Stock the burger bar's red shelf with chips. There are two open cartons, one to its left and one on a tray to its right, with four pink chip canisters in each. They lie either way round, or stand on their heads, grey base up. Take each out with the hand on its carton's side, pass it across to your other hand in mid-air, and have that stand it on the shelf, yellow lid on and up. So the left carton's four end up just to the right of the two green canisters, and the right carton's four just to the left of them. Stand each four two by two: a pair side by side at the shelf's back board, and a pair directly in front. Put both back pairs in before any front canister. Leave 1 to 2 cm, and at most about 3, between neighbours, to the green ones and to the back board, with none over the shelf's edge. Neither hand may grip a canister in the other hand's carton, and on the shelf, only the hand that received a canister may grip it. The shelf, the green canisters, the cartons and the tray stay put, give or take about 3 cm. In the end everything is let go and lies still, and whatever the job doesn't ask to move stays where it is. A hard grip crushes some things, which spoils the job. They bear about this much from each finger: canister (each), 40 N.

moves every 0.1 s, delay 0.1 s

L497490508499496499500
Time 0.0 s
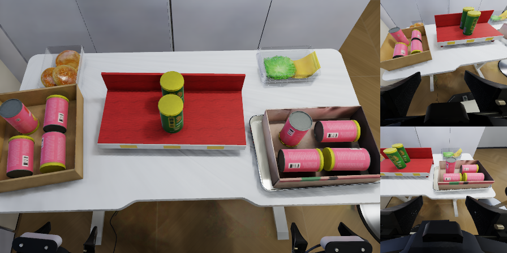C561 R567668282497554584600501503100 L431673280504561579600503492100

L494480516498492499500
L490471524497490499500
L488467529499488498500
L487468533499488498500
L485470535499488498500
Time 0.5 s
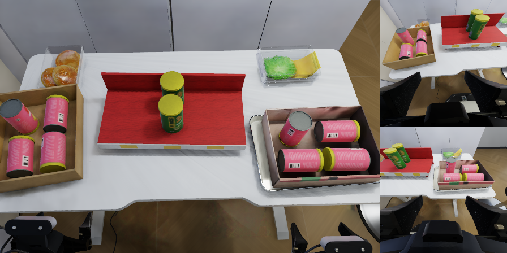C561 R567668282497554584600501503100 L427665288496565576600502504100

L484473537499488498495
L483475538499488498495
L481478538499489498500
L480480539500489499500
L480484540500491499500
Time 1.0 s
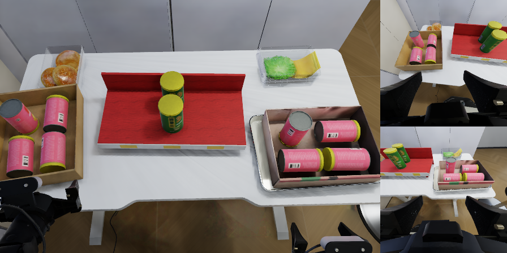C561 R567668282497554584600501503100 L420656302484568571598501521095

L481486540500491498500
L478488540500491498500
L476490540500491499500
L474493539500491499500
L473495539500491499500
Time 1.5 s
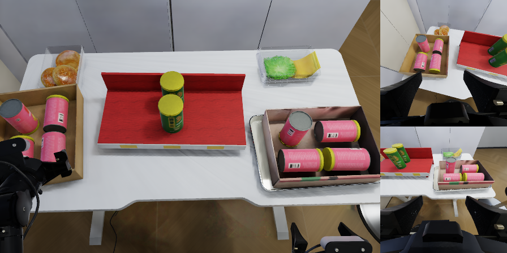C561 R567668282497554584600501503100 L411653319477571566594499533095

L472498538500491499500
L472499537500491499500
L471502536500492499500
L470503535500492499500
L469506534500492499500
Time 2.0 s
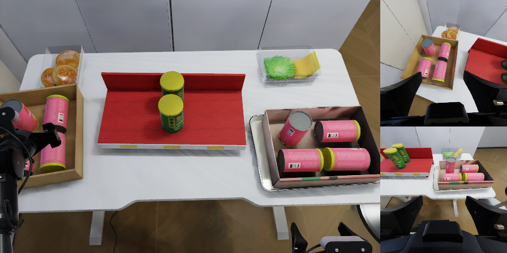C561 R567668282497554584600501503100 L401656331472575560590499543095

L469506533501492499500
L468509532501492500500
L468510531501492500500
L467512530501493500500
L467513529501493499500
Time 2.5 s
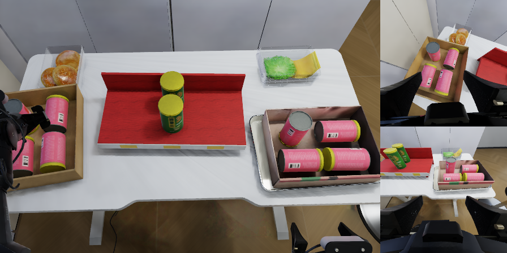C561 R567668282497554584600501503100 L388661343467577555586499552095

L467515527501493499500
L468516526501493499500
L477510518501495500500
L480509516501496500500
L480509515501497500500
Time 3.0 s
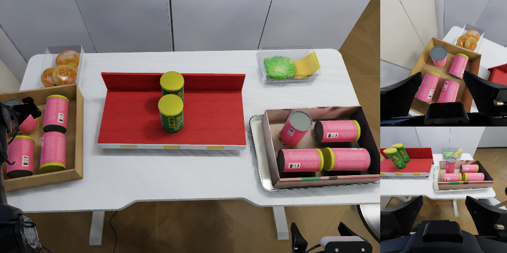C561 R567668282497554584600501503100 L377669352465578551581499558095

L480509515501496500500
L484507511502497500500
L488506510
L490506510
L492506510
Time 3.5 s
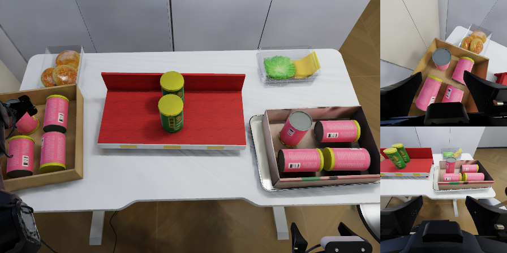C561 R567668282497554584600501503100 L373673354464579550580498560095

L492505509
L493505509
L493505508
L493504509
L493503508
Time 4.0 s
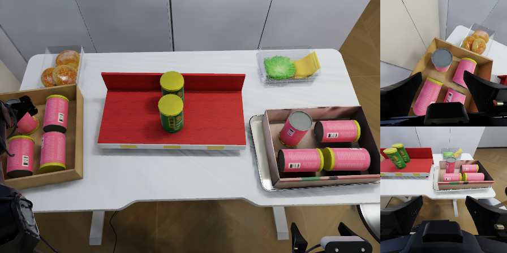C561 R567668282497554584600501503100 L371676356464579550580498560095

L495501506
L496499505
L496498504
L496498504
L497498504
L497498504
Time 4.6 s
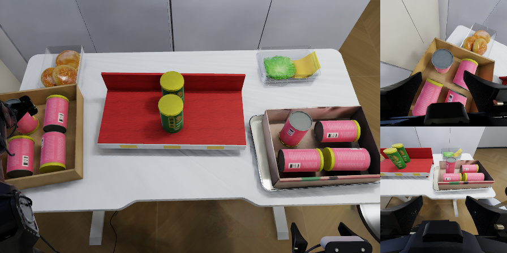C561 R567668282497554584600501503100 L371677357464578550580498561095

L497498503
L498498502
hold
hold
hold
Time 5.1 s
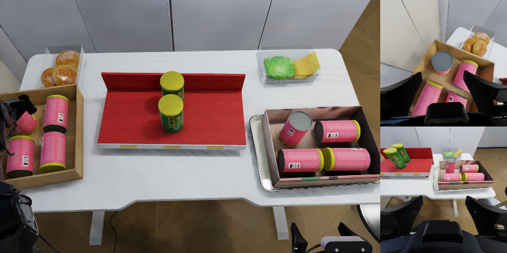C561 R567668282497555584600502503100 L370676358463578551579498561095

hold
R490494503498497504500 L496507506
R480488506496493508500 L492514512499499500500
R472483509495491512500 L487522518
R469480510495490513500 L484527522
R469479512495490513500 L483527522
R469477512495490513500 L483525521
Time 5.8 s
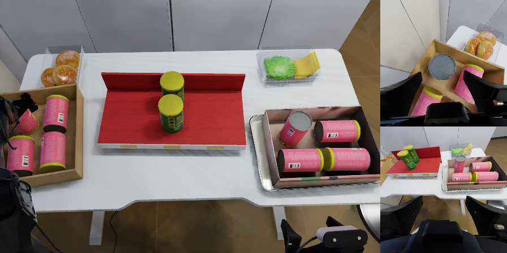C561 R558663284481559578598515513100 L365686365463578550579498562095

R469477513495491514495 L486519516500500501495
R469477513495491514495 L489515513501500501495
R469477514495492514492 L494507507501501501490
R469477514495492514494 L497501502500500501490
R469477515495493513500 L500497499500500501490
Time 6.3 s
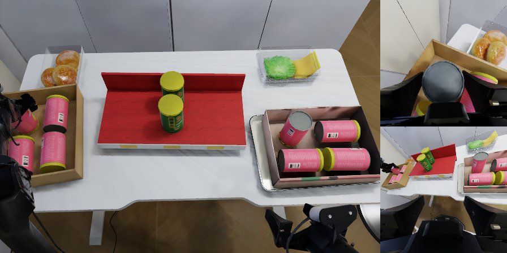C561 R546655288461561569591534522090 L361692370463578550579498562082

R469478515495493513500 L501496498500500501490
R470478516494493513500 L502497498499501500490
R470478516494494513500 L502498498499501500490
R470478516494494513500 L502489498500501501490
R470479517494494513500 L501481498499500501490
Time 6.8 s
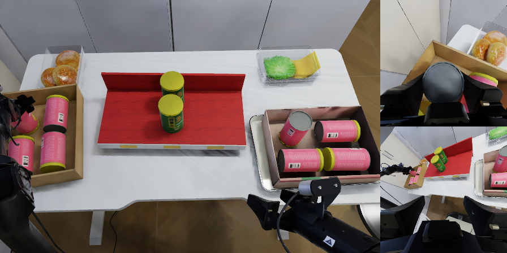C561 R533647294443559557580554526090 L361691370463578550578498562068

R470480517493495514500 L501469498499500500495
R470480518493495514500 L502457498500501500495
R470480518493495513500 L505452496501501500495
R470480519493495513500 L508452495501501499505
R470482519493495512500 L520461494504501495500
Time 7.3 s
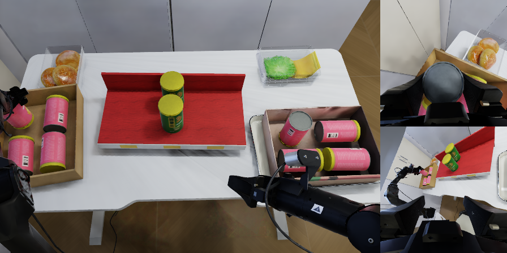C561 R523640300430554547569568524090 L361679370463578550578497562067

R470483520493496513500 L531469494506501491500
R470484520493496513500 L539475494508502488500
R470484521492497513500 L544481493508502486500
R470485521492497512500 L547485492507503485500
R470486521492497512500 L548486492508503485500
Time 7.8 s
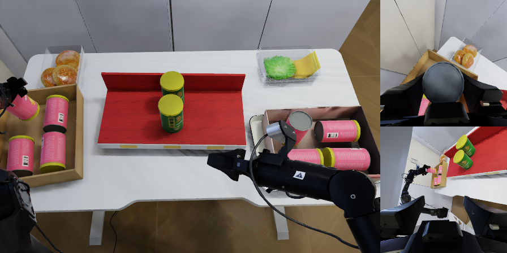C561 R511635308419547536555581518090 L373668368474576559576478561068

R470489522491498512500 L548485491508503485500
R470489522491498512500 L548484491508503485500
R470490522491498511500 L547483491509502485500
R470491522491499511500 L547483489509502485500
R470493522490499511500 L546483488510502484500
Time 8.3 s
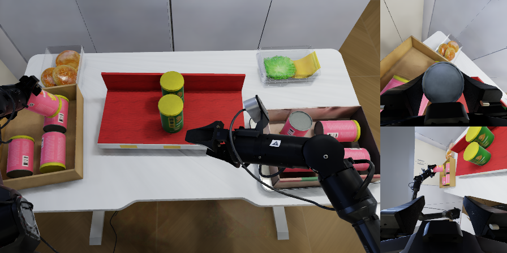C561 R498633318412538527541591506090 L391662365493572569568453557068

R470494522490499511500 L545482488510502484500
R470496522490499511500 L544481488511501484500
R470497522490500511500 L543481487511501484500
R470499522490500510500 L543481485511501484500
R470500521490500510500 L542481484511500483500
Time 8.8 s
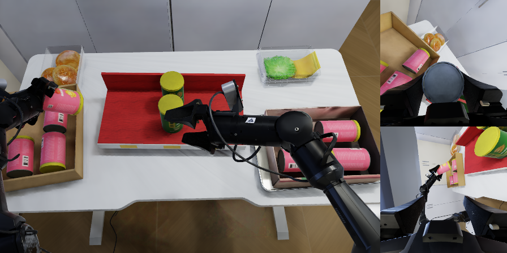C561 R486633327407529521528596492090 L407656359508562578553431549068

R470502521490500509500 L541481482511500482500
R470503520490500509500 L541481481511500481500
R470504519491500509500 L539482479511499481500
R471505519491501508500 L538482477510499480500
R470506518491501507500 L535483475510498479500
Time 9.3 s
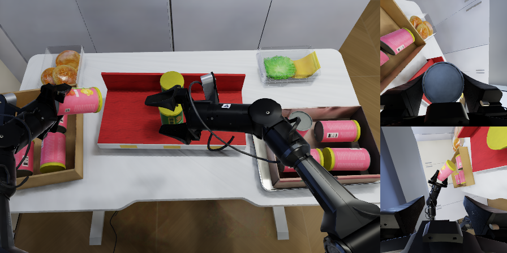C561 R476636335404523518519596480090 L421650353518548586533415541068

R471506516492501506500 L533484475510498479500
R479504510495500505500 L523489482507499485500
R480503506497500503500 L519491483506499487500
R479501504 L517493483506499488500
R478500503 L517494482506499488500
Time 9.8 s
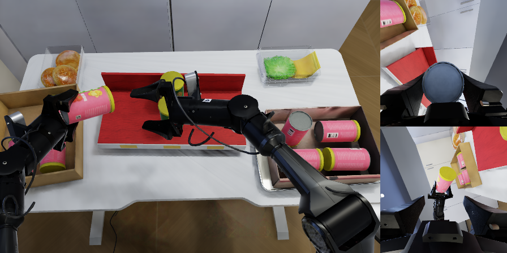C561 R467639339403519517514595472090 L429646345524534591510406533068

R484500502 L514495487505500491500
R487500502 L512495488504500492500
R488500502500500502500 L511496489503500493500
R488500502 L510497488503500493500
R488500501 L510498489503500493500
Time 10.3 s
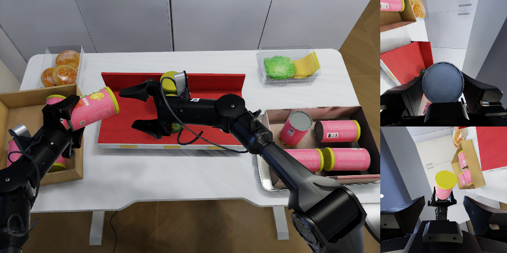C561 R461640340403519517513595471090 L432645341525527593499404528068

R488500501 L510498489503501493500
R488499501 L510498489503501493500
R490499501 L509497490503501494500
R493499500 L508498493502501497500
R496499500 L507499495
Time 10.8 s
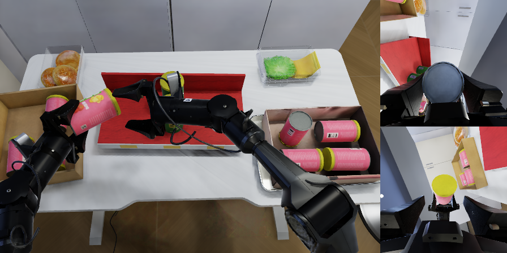C561 R458640341403518517513595472090 L434644338525522594489404525068

R497498500 L506499496
R497498500 L506500496
R497498500 L506500496
R498499499 L505500497
L504499498
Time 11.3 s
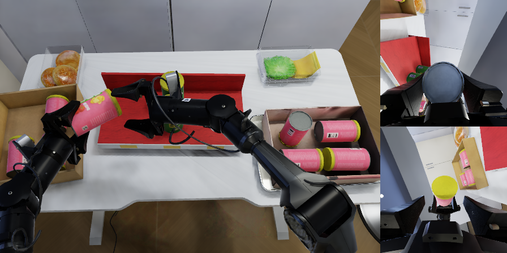C561 R457640341403518517513595472090 L434644338525522594489404525068

L502499499
hold
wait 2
R493501501
R485503502
R475505503
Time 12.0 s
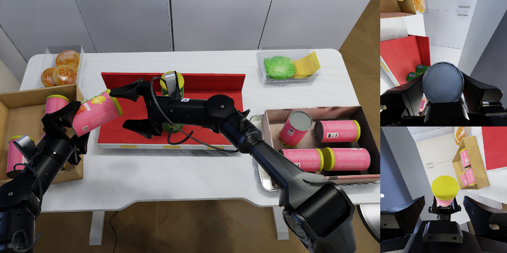C561 R455640341403517517512595472090 L435644337525521594490404525068

R470506504499500501500
R472506503
R477506503
R484504503499500500495
R488502502500500499495
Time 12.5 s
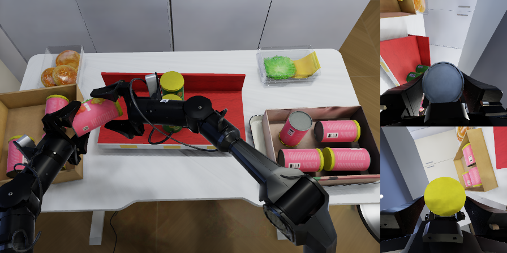C561 R444642342403516516511595471087 L435644337526521594490404525068

R494502501500501499490
R497501501500501499490
R499501501500500499490
R500501501500500500490
R501501500500500499490
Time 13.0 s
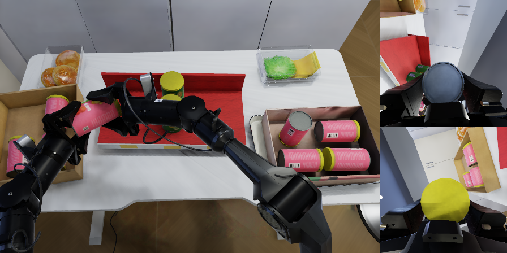C561 R442643342403517517511595471069 L435644337525521594490404525068

R501499500501500500490
R501499500500500500490
R501499500501500500495
R501499500501500500495 L500500499500501500532
R501499500501500500495 L500500499500501500532
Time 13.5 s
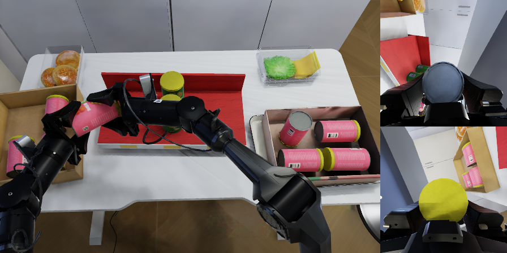C561 R442643342403517517511595471068 L435644337526521594490404525088

R505496502506499498505 L498497491501501500520
R510493504511498495500 L493494483
R516489508516497492500 L491495472502497500500
R521484510520497491500 L491498464501495501500
R524485511521497490500 L491502473499496507500
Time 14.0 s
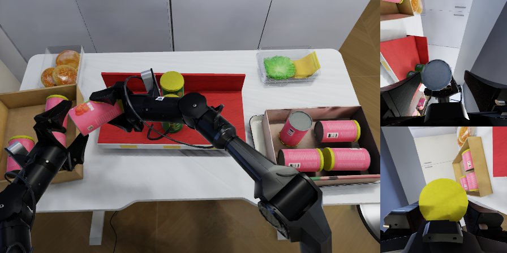C561 R447642345404523518521597488068 L432639328523517596492402519099

R525487511521497489500 L492506485497498512500
R526489512521497487500 L494510498493502517500
R527491513521498487500 L493511507491505519500
R530492515521499486500 L492511512489507520500
R531493517521500486500 L491515514488508520500
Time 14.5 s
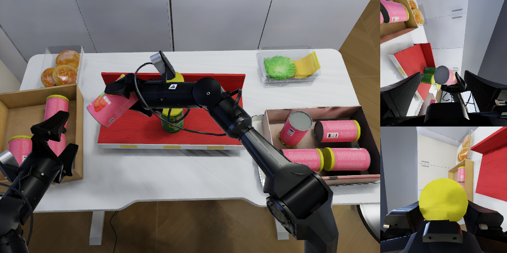C561 R456640350409534522537592514068 L430641327521529593513405526099

R533494519520501485500 L490517515488509519495
R534495520520501485500 L489518515488510519495
R536497520519501484500 L487519515487510519491
R537498520519501484500 L487520515487510519493
R538499520518502483500 L485521515487510519500
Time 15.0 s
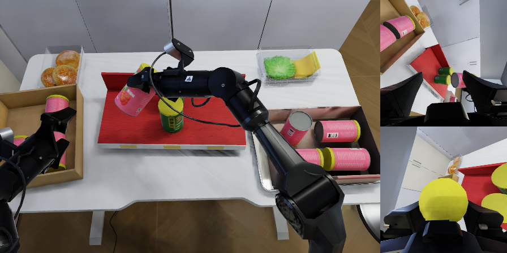C561 R471641360419547535558573537068 L426648333523552582545420539088

R539500520518502483500 L483522515487511518500
R539502519517502483500 L482522514486511518500
R540505519516501482500 L481524514486511518500
R540510517515500482500 L480523513486511518500
R540514516514500482500 L478524513486511518500
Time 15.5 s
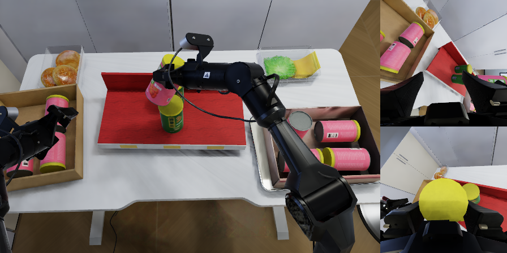C561 R485643367431555547572549549068 L419656338520571568566439544088

R539516515513499482500 L477524513486511517500
R538516516514499482500 L476525512486512517500
R538516516514499482500 L474525512486512517500
R537516516514498482500 L473525512486511517500
R534519516513498482500 L472526511485511517500
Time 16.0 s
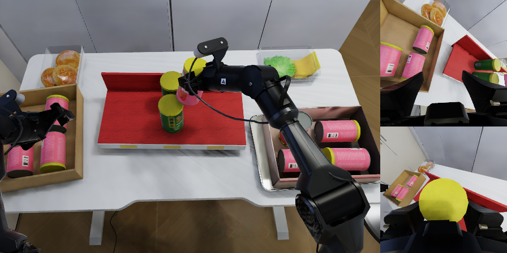C561 R501653372446564554579517559068 L408666344510587548586469540088

R532521516512497483500 L472526511485511517500
R521526517509498488500 L471526511485511517500
R511529518507499492500 L470526511485511516500
R504520514505500496500 L479518507490507511500
R499522513503501498500 L481517506491507510500
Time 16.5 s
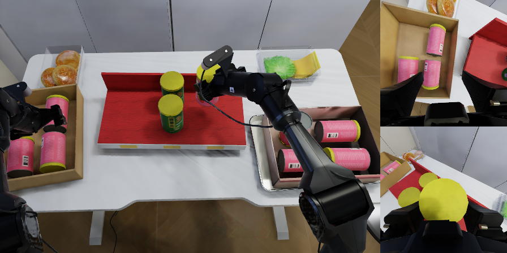C561 R508663376453566558578500563068 L398675347497595531595493531088

R496521512 L482516506491506510500
R495521512 L482516507491507510500
R495516509 L486513505493504507500
R495514507 L491513504496503504500
R495512506 L495514503498501502500
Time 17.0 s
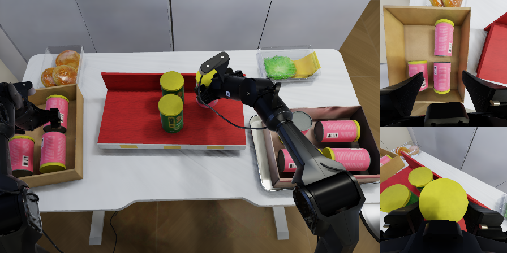C561 R507671380454567559578498562068 L393680349490597522597505524088

R496511506 L497514503498501502500
R496511505 L497514503
R496510505 L497515503
R496510504 L497516503
R497510504 L497516503499501501500
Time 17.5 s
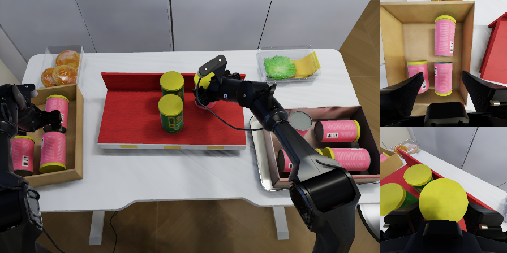C561 R506675381454566559578498562068 L392683349489597521597506523088

R497508504 L497514503
R498505504 L497510503
R498503503 L498508502
R498501502 L498507502
R498501502 L498507502
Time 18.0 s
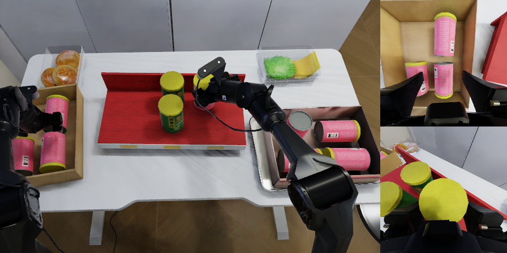C561 R506676381454566559578498562068 L392685349489597520597506522088

R498501502 L498506502
R499501502 L498505502
R499501502 L499503501
hold
hold
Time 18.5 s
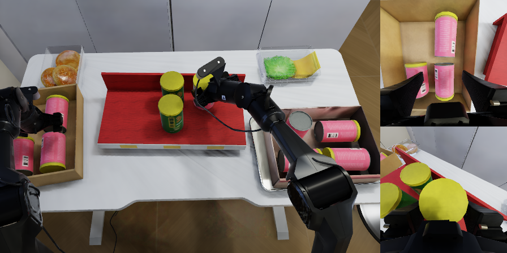C561 R505677382454566560578498562068 L391686350489597520597507522088

hold
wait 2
R496505503499500500500 L501510498497499499500
R492510507498500500500 L503519496494499498500
R492512507 L502530496490499497500
R494510505 L501537496489499496500
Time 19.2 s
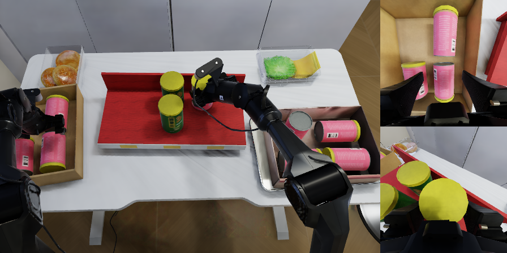C561 R503680383454567558579500562068 L392692349490598515598507521088

R497506503 L500537496489499496500
R499502503 L499534497490498496500
R500500503501500499514 L500525499492499497500
R500500502500500499513 L500518500494499498500
R499500501500500499507 L500506501497499499495
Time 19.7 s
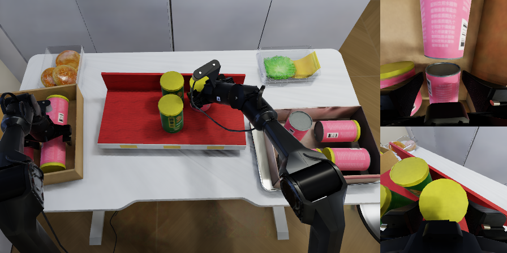C561 R503682384454567559579500561081 L392707348495600501598505521088

L500499501499499500495
R503497496 L500494501500499500490
R507491492 L500493501500499500490
R512485486 L500493500500499500490
R515479481 L500493500500499500490
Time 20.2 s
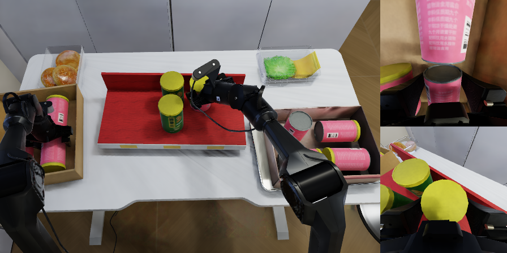C561 R503680382454566559579500561081 L392707349495600501598505521072

R516476478 L500485500502499500490
R517476477498500500500 L500477500504499501490
R508476477494503504500 L501464499507499502495
R500477477491505508500 L502455497510500503495
R492479478489508511509 L503452494511500504495
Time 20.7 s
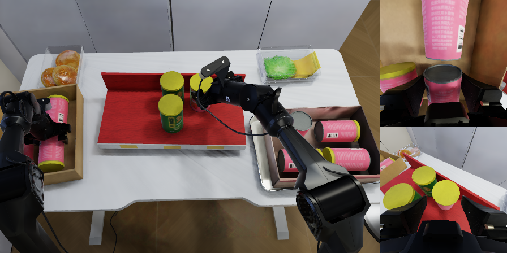C561 R507669375453566559581505559081 L392700349492599507598506521067

R488478479489509512509 L503452492511500504505
R484477480489509513505 L504454491512498504500
R483477481488509513500 L505454490514496504500
R484478481488509513500 L508461493515490501500
R484479481488509513500 L512467497516484499500
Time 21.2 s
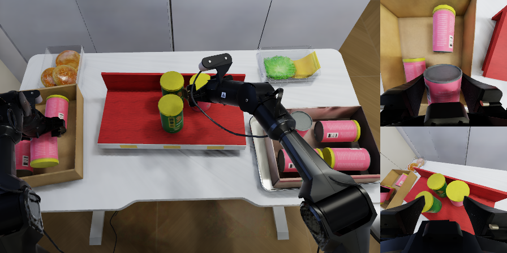C561 R499659368448565556585532542090 L395682345487596524596506527067

R484480481488509512500 L515473500515481496500
R484481481488509512500 L517476501515479494500
R483482480488509512500 L517477501515479493500
R483482480487510512500 L516478501515479492500
R482483480487510512500 L516479501514479491500
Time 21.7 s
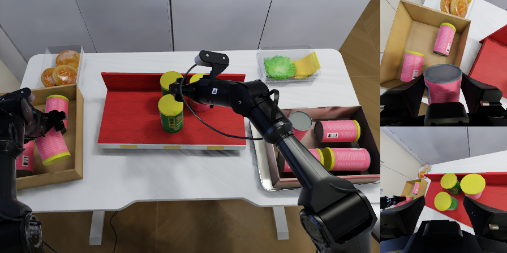C561 R492653362444563553582552525090 L400675345485592536586494551067

R481484480487510511500 L517479501514480490500
R481485480488509511500 L517479501514480489500
R480486480487509511500 L517480500514480489500
R479487480487510511500 L517480500514480488500
R479487480487510511500 L518481500514480487500
